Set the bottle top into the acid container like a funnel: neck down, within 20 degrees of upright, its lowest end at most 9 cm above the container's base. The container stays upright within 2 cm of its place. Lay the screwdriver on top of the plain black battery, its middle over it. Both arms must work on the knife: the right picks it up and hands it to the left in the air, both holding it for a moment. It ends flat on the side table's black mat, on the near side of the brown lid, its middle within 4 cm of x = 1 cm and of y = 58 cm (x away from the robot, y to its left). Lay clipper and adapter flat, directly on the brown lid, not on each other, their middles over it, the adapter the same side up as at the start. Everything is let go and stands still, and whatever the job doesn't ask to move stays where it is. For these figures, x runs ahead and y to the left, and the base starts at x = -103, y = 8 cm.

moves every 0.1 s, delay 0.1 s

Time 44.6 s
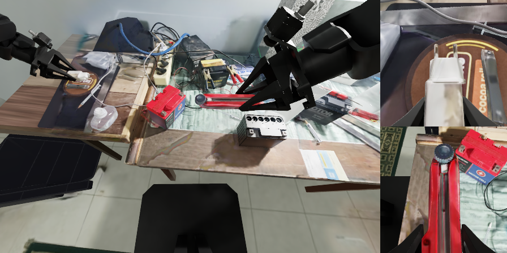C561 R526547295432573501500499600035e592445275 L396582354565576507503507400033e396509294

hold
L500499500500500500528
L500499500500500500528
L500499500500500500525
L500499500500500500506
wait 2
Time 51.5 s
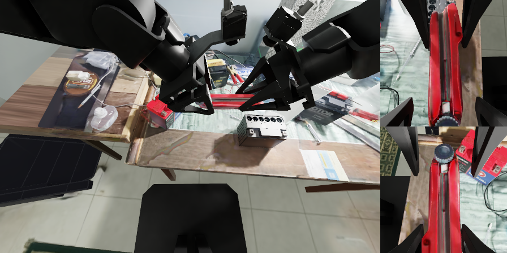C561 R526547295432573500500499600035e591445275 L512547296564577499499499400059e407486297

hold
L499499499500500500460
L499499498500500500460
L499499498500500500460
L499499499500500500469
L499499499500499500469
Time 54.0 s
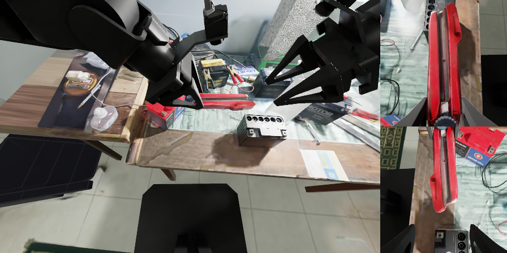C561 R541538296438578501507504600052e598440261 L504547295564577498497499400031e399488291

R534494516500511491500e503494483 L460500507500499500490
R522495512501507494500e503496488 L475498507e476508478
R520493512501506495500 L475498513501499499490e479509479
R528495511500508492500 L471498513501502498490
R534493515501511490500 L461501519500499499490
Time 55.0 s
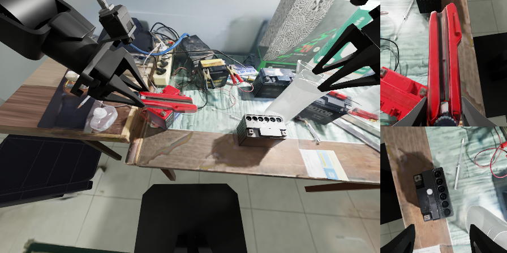C561 R566538303462592508534506594052e595436254 L475548299563577491485500401031e380494270

R523493511501506493500 L473502515500498500490e491509487
R528493511500508492500 L468503512499502500490e491510487
R535493514501510490500e493495497 L460502519500500499490
R523492511502507493500e497496496 L473499519501497499490
R522492511501507494500 L474499517501497499490
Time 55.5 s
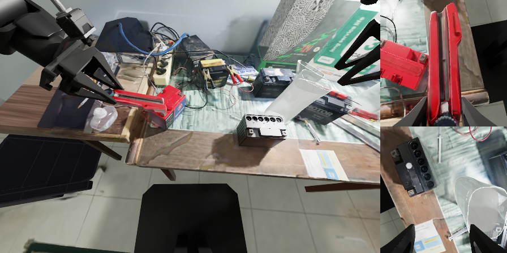C561 R577538307474596510545503589052e591434255 L461550303562577488481499402031e375497264

R529493512500508492500 L468500512500502499490
R536493515500510489500 L460501517500500499490
R524494511500507493500 L472500517501497500490
R517500518500504495500 L473499515500497500490
R517506528499505495500 L467500511500502499490
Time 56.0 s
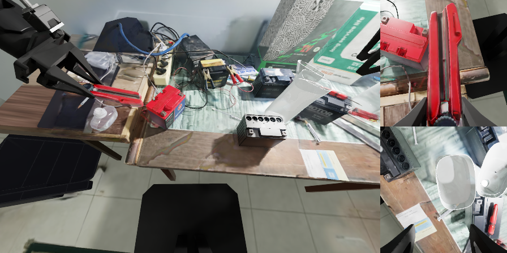C561 R588536312486598511555498584052e588434258 L448551305561577483474499403031e374498261

R520507535499505494500 L460501517501500499490
R514501525500503495500e499507518 L472500515500497499490
R506499522e503506511 L473498514501497499490
R499500522 L467499511501501499490
R502505524 L460501515500500499490
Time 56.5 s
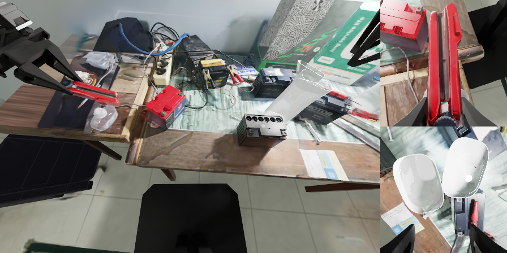C561 R593539324492599510559497581052e587438267 L433555309560577480469500405031e373499260

R502502516 L476489510
R501499508 L479490509501502500490
R500497503 L472500508499504500490
R500497503 L474497505498504498490
R500497503 L487496505501504499490
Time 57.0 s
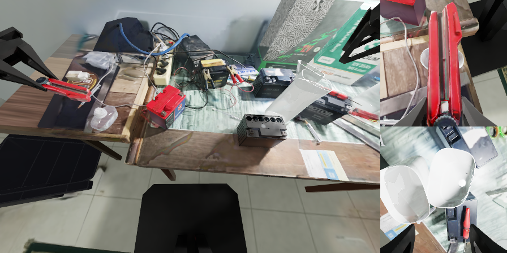C561 R593541327492599510559497581052e587440271 L416553314561576479467501406031e375491260

R499497503 L482499503499503501490
R500498501 L473499508500504500490e509481508
L464500510499502501490
L473499509
L476504509500499501490
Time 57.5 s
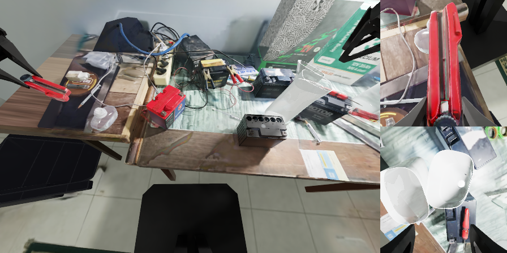C561 R593540327492599510559496581052e587440271 L404555315559576474461499408031e378487263

R500508500 L471517510501503500490
R500499501 L476507508
R500515497 L475521506498498503490
R500509496e509498506 L485511506
R498504494 L491503503
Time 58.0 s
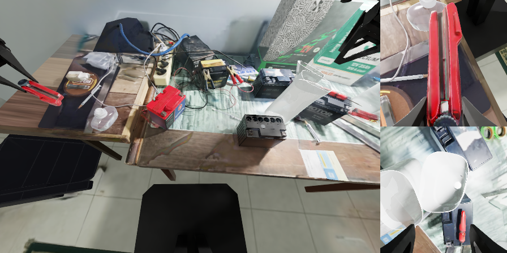C561 R594543329493599511560495580052e588441272 L395563318559576473457501410031e379487266

R497498495 L497493503
R498495497e507488502 L498490504e501487505
R498486496e505485497 L498481503e501482501
R498486493e503486497 L499480502e501483501
R499485497e499486497 L494496504e502492506
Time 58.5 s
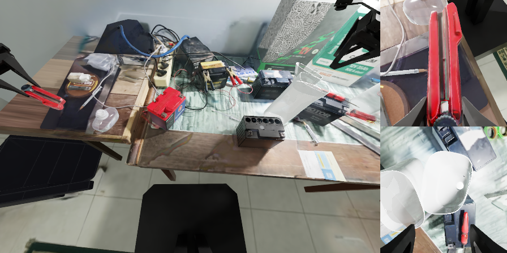C561 R595548330492599510559496581052e592446274 L396567319559576473458500409031e381493270

R500490498 L489514505500501500490
R500493499 L485529505
R500494500 L490522502
R500494500 L493518503e496517503
R500494500 L496517506e495519501
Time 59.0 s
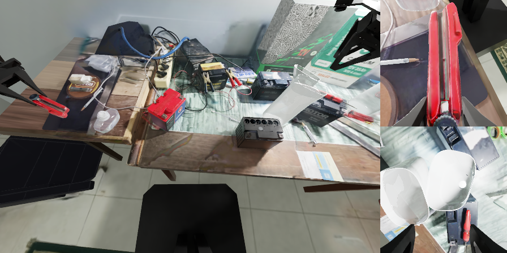C561 R595549329492599509559497581052e592446274 L391577320556577471455499411031e382498273

R500494500 L498524502
R500496500 L494517499
R500498499 L495509503
L497508504
L497509502e497510499
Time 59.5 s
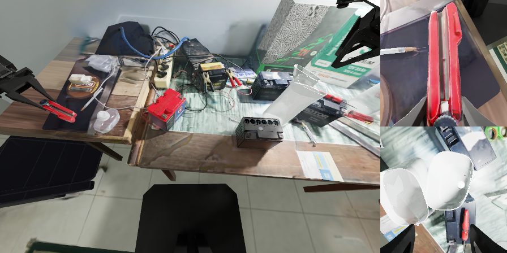C561 R595547329492599510559496581052e592445273 L391586320558576471456500410031e381504274

L498507501e497510498
L500505503
L499504503
L497506502
L497506502
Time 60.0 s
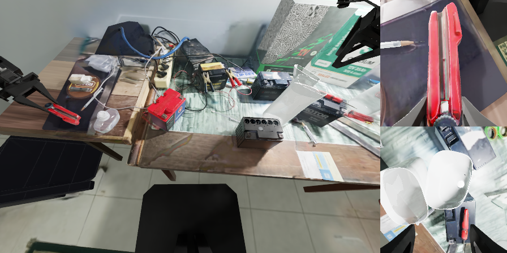C561 R595547329492599510559496581052e592445273 L391590319558576471456499410031e381508275

L498504502
L499500503
L500499503
L500499503
L500499503
L500499503
L500499503
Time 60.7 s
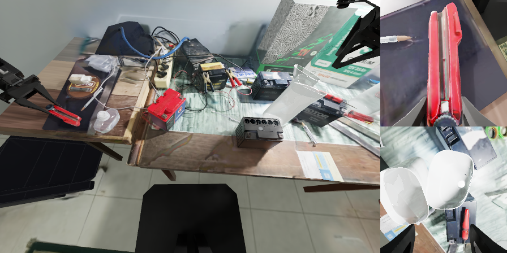C561 R595548329492599510559497581052e592445273 L390591319558576472457499410031e381508275

L500499502
hold
hold
hold
R500503505502503497477 L500499501501500500515
R499507509503506494477 L501499500501500500515
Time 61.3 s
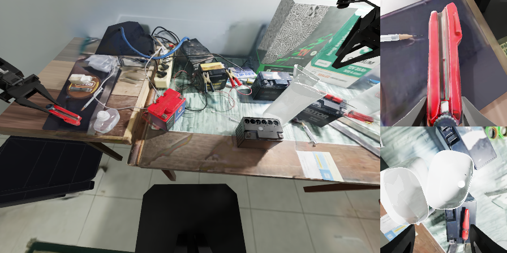C561 R595548330494599512561494579041e590445275 L390591320558576472457500410032e381508275

R496514511502508491488 L500489500500500500514
R496520512502510489500 L500478498
R495526509500510489500 L501467500502500504500
R494524508500510490500 L505460499504499506500
R495518506500506493500e497509515 L504470496503499503500
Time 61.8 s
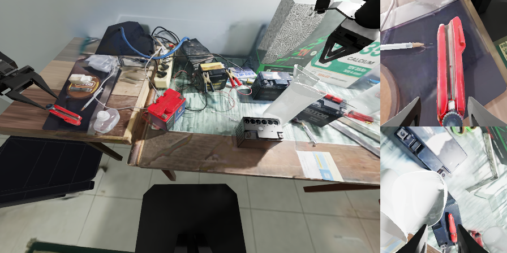C561 R595553339515597521573475564028e580446281 L392581323555579474459499409045e380504273

R496520504499503495500e510512512 L504477493503498505500
R497523505500503499500 L504481493503496509500
R501524502499503499500 L508477495505498507500
R501520501e514513511 L508479498505499504500
R501517501e519512507 L506485496503500502500
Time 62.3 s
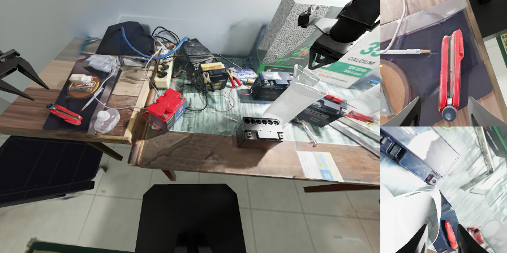C561 R596559341524595521574468559028e580450287 L394572322546587480464498407045e378498267

R500518499 L503488496503499502500
R502515498 L501490496502499502500
R501511500 L501493496
R502511501 L499496497
R502513500e515510505 L498497497
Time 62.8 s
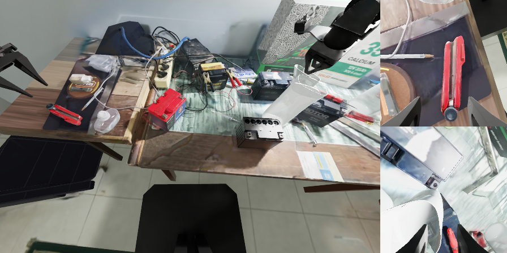C561 R596563341523595520574470560028e584453288 L396570321544588482464499407045e377497265

R503513501e517511505 L498497497
R501513500 L498497497
R501509501 L498497497
R501506501 L499498497
R500504502 L499499499
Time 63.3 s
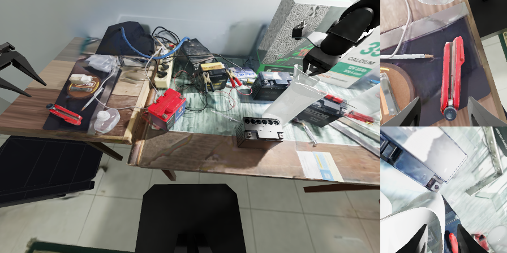C561 R597566341523595520575470560028e586455289 L396569321544588483465499406045e377497264

R500504502
R501504502
R500504502
R501504501
hold
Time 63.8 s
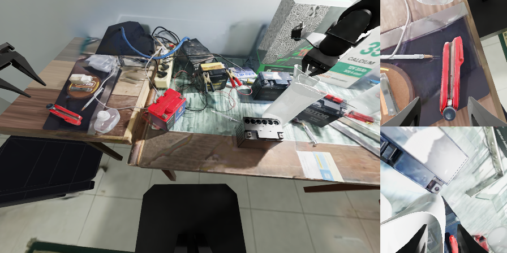C561 R597567341522596519574471560028e587456290 L396569321544588483465499407045e377497264

hold
hold
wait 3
R500499500500500499472
R500498500500500499472
R499499500499500500486
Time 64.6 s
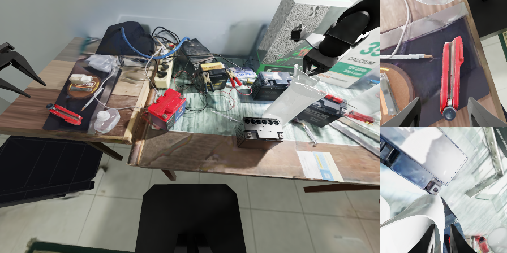C561 R598568341523595520575470559003e587456290 L396569321544588483464499407045e377497264

hold
hold
hold
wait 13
R498488500498495501498
R497478501496491501498
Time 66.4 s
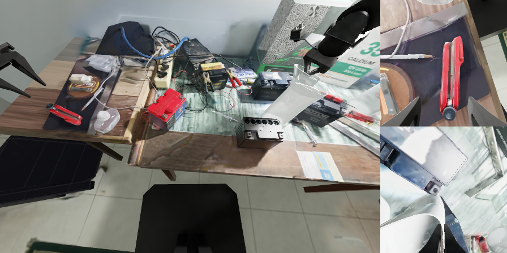C561 R597568341521596517573473562003e587456289 L396569321544588483464499407045e377497264

R499468504497486501498
R501460508498483501498
R503463508499483502498
R504470507500483502498e517492482
R504475505499484503498
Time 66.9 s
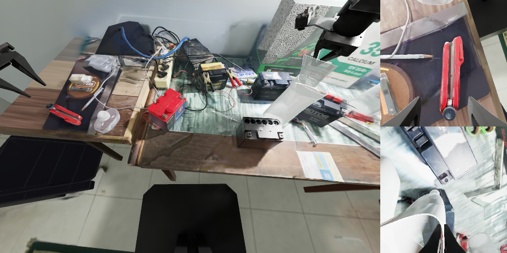C561 R595556340515598511550482585003e589452284 L396569321544588483464499407045e377497264

R501476505499483503498
R503476506501483502498
R502475505501483503498
R503476504499483503498
R502477505500483503498
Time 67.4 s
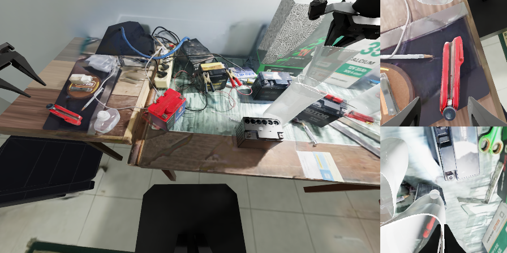C561 R594548339508599507518492598003e595452280 L396569321544588483464499407045e377497264

R501478506501483503498e521503489
R501480502500483503498
R501482502500482503498
R501483500500482503498
R499487499500482503498
